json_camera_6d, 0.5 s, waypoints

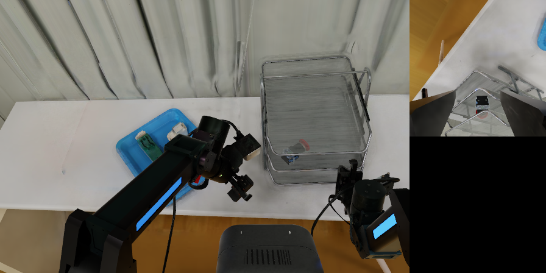R 363 88 900, 5 -54 84, -11 -84 -53, 7. L 82 102 818, 51 29 81, -54 -63 56, 55. Camera 916, -14 -59 -80
{"right": {"position": [0.363, 0.088, 0.900], "rotation": [-0.993, 0.065, 0.102, -0.109, -0.840, -0.532], "gripper": 0.007}, "left": {"position": [0.082, 0.102, 0.818], "rotation": [-0.673, 0.722, 0.164, -0.537, -0.628, 0.563], "gripper": 0.055}}

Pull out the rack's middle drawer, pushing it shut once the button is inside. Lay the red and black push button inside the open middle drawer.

{"right": {"position": [0.363, 0.082, 0.907], "rotation": [-0.993, 0.065, 0.096, -0.106, -0.842, -0.529], "gripper": 0.000}, "left": {"position": [0.084, 0.096, 0.810], "rotation": [-0.660, 0.726, 0.194, -0.529, -0.632, 0.565], "gripper": 0.056}}
